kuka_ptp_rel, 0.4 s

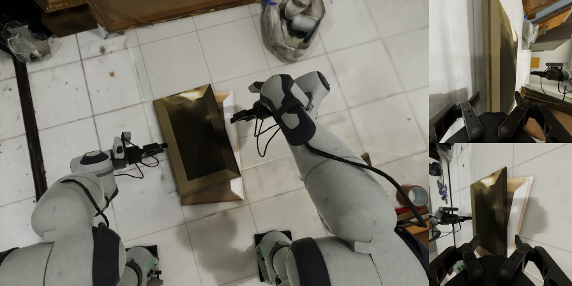R joints 17 22 -20 -115 50 116 -45, 569 -194 155, -7 59 -81, 16 -79 -59, 88. L joints -31 35 36 -133 -98 100 66, 498 142 63, 18 -88 -44, 12 -43 90, 88. Camera 380 -66 963, 13 -2 -99, -10 -99 1

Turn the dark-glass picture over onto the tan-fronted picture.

R: PTP_REL {A1 -0.70, A2 -4.87, A3 -2.02, A4 -0.49, A5 -4.65, A6 -1.55, A7 2.38}
L: PTP_REL {A1 -0.08, A2 -0.09, A3 -0.20, A4 0.00, A5 -0.20, A6 0.19, A7 0.05}
